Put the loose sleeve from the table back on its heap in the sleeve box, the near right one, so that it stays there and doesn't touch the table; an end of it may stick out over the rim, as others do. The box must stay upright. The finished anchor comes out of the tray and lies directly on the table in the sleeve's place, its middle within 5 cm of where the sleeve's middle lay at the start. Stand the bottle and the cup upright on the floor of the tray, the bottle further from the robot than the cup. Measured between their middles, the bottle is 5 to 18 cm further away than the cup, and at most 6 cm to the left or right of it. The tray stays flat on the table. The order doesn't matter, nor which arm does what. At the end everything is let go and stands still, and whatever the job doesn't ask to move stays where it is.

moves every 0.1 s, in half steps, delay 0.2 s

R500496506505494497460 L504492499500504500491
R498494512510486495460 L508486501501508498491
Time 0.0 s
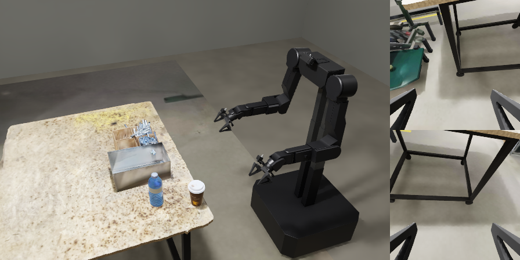C534 R536827733418556485472485595099e645801775 L578828602423554466469516594100e692802631

R490482530520472492460 L517470499503512497495
R489476543527464488475 L528460492501514496500
R481466553534456486491 L536442484501518498500
R476458549536452486500 L540434487503524497500
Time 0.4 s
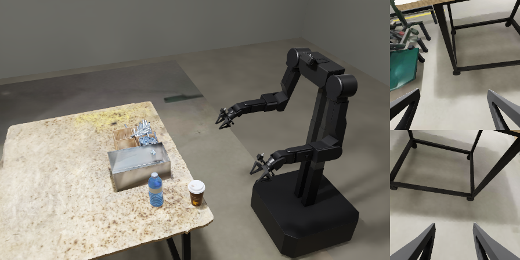C534 R538829738428566479455478586042e641797784 L579824603422557473477514596090e694801627

R474460555538450487500 L544420480501526496500
R480470557537452482500 L546414481501528498500
R482478562540454481500 L545414483499530497500
R482478562538454481500 L549418484499530496500
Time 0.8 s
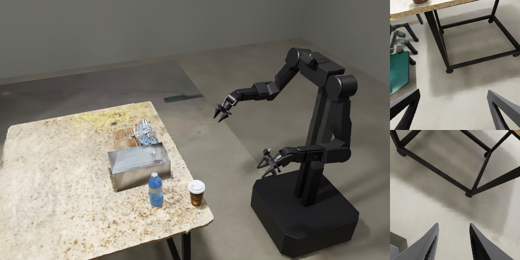C534 R535821746446579472424468557040e627783800 L587811602420560492496509600090e701795616

R482478562538454479500 L548418482500528494500
R481478565538454479500 L550420482500528494500
R479478565538454481500 L547420484499528496500
R481478567538456481500 L547422484499528496500
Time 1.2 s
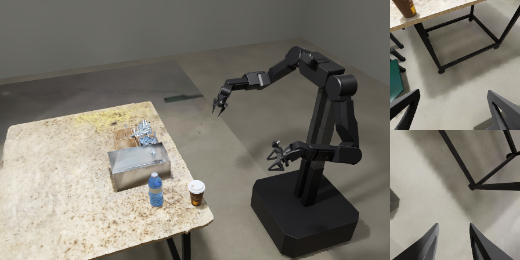C534 R534817756467592479406470516040e612767807 L596796601423562512518504598090e708785602

R483478568538458479500 L543428484499526496500
R483476566538456479500 L538436485499524496500
R483476560533462481500e431394486 L531446489499520496500
R487474553531466483500e437384486 L524456485497516495500
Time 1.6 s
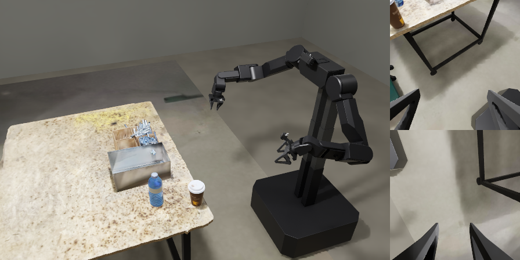C534 R532813767486599495404485476040e599751806 L604781599428563529537500593090e712774591

R493480554531474489500 L516466490499512497500
R499486537520484492500 L509476486499506497500
R500496519510492495500 L504490493
R500496515507498498500e492476498 L501494492
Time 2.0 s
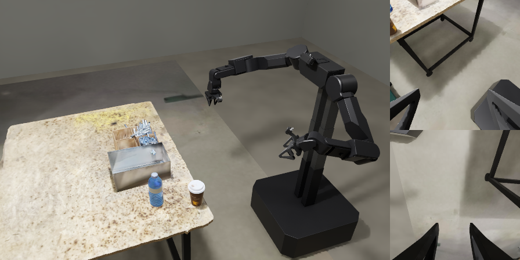C534 R530810773494600507410498456040e589736803 L608775598432565535545499589090e714766585

R495492509e496482501 L499496496
R496492513 L499496496
R497494516 L499496496
R497494516 L499496496
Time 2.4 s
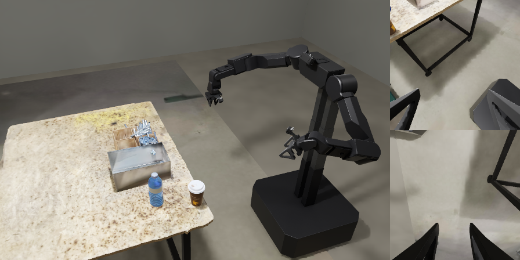C534 R531810773495599509411499454040e588734802 L608775598433565535545499589090e714765585

R498494514 L499496496
R498494514 L501496496
R496494511
R496494511
R496494511
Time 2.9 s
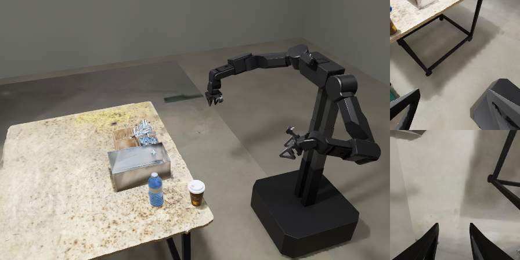C534 R531810774495599509411499454040e588734802 L608774597433565535545499589090e714765584

R496494511
R496494511
R496494511
R496494511
R496494511
R496494511
R496494511
R496494511
R496494511
R496494511
R496494511
R496494511
R496494511
R496494511
R496494511 B505500500
R496494511 B510500500
R496494511 B515500500
R496494511 B519500500
R496494511 B520500500
R496494511 B521500500
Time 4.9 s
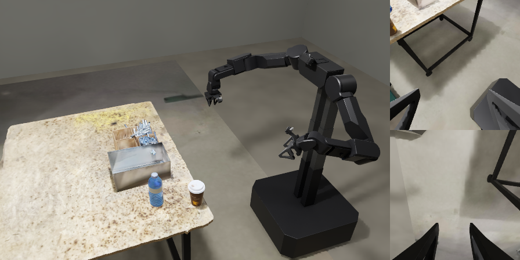C534 R529810773495599509411499454040e586734802 L606774597433565535545499589090e712765583

R496494511 B521500500
R496494511 B521500500
R496494511 B521500500
R496494511 B520500500
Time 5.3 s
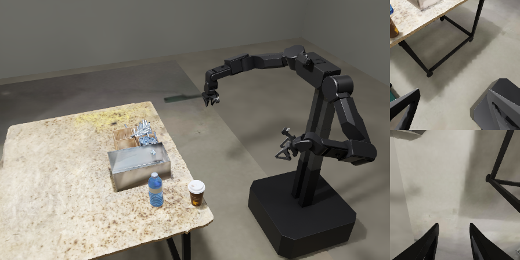C534 R523810771495599509411499454040e580734800 L601774595433565535545499589090e707765582

R496494511 B520500500
R496494511 B520501500
R496494511 B520501500
R496494511 B521501500
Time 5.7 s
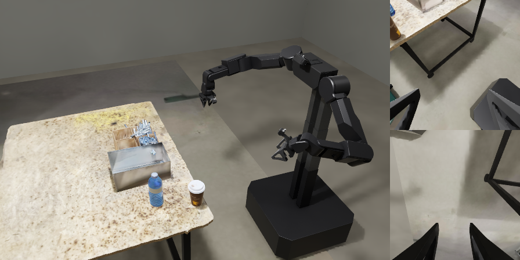C534 R519810770495599509411499454040e576734799 L597774594433565535545499589090e703765580

R496494511 B521501500
R496494511 B521501500
R496494511 B521501500
R496494511 B521501500
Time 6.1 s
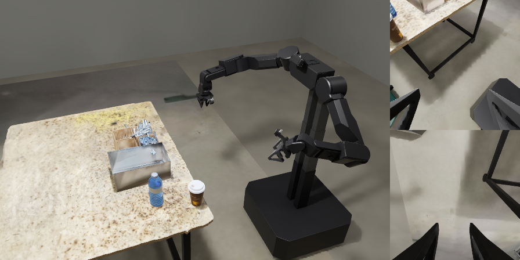C534 R514810768495599509411499454040e571734797 L591774592433565535545499589090e697765579

R496494511 B521501500
R496494511 B521501500
R496494511 B520501500
R496494511 B520501500
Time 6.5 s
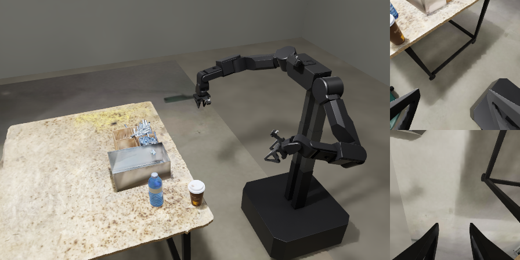C534 R510810767495599509411499454040e567734796 L587774591433565535545499589090e693765577

R496494511 B520501500
R496494511 B521501500
R496494511 B521501500
R496494511 B521501500
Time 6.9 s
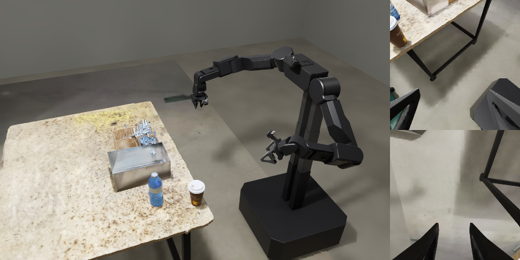C534 R505810765495599509411499454040e562734794 L582774589433565535545499589090e688765576

R496494511 B521501500
R496494511 B521502500
R496494511 B521502500
R496494511 B521502500
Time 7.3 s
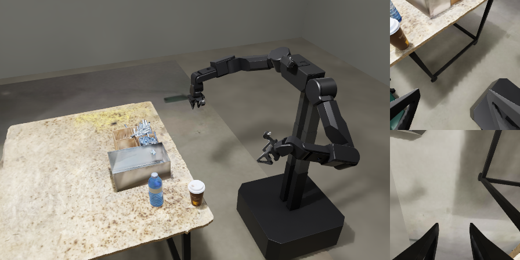C534 R500810764495599509411499454040e557734792 L578774588433565535545499589090e684765574

R496494511 B520501500
R496494511 B520501500
R496494511 B520501500
R496494511 B520501500
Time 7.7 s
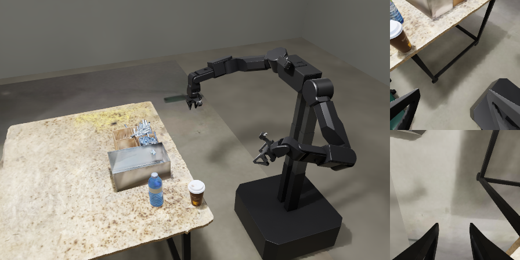C534 R495810762495599509411499454040e552734791 L573774586433565535545499589090e679765573

R496494511 B521501500
R496494511 B521501500
R496494511 B521501500
R496494511 B521501500
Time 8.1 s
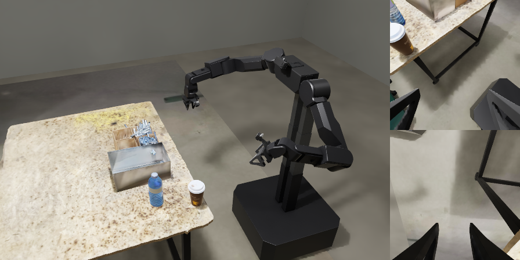C534 R490810760495599509411499454040e547734789 L568774584433565535545499589090e674765571

R496494511 B521501500
R496494511 B521501500
R496494511 B521501500
R496494511 B521502500
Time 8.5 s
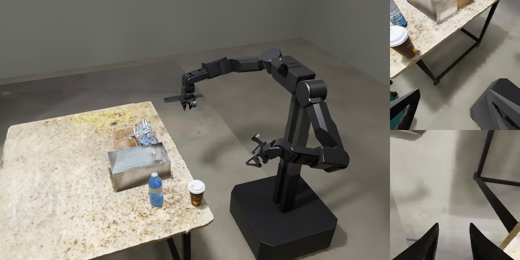C534 R486810759495599509411499454040e543734788 L563774583433565535545499589090e669765569

R496494511 B520502500
R496494511 B520502500
R496494511 B520501500
R496494511 B520501500
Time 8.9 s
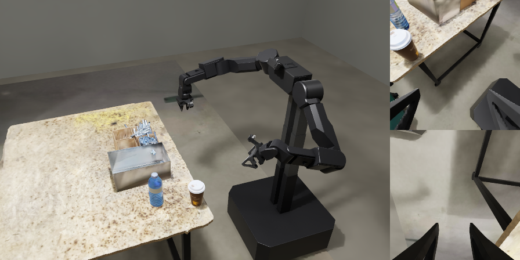C534 R481810757495599509411499454040e538734786 L559774581433565535545499589090e665765568

R496494511 B521501500
R496494511 B521501500
R496494511 B521501500
R496494511 B521501500
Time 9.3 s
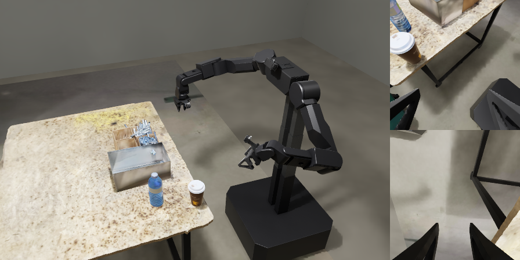C534 R476810756495599509411499454040e533734784 L554774580433565535545499589090e660765566

R496494511 B521501500
R496494511 B521501500
R496494511 B521501500
R496494511 B521501500
